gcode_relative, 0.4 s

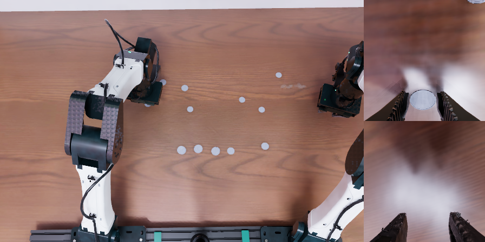R 358 -369 55, -2 1 -100, -31 -95 0, 38. L 416 169 13, 2 0 -100, -20 -98 0, 21. Camera 30 25 906, 33 4 -94, 0 -100 -4

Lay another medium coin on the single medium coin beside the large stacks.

T1 G91 G1 X0.0 Y0.0 Z0.0 A0.0 B0.0 C0.0 S38.5
T2 G91 G1 X10.2 Y-18.7 Z73.4 A-1.4 B-6.2 C-2.6 S10.4
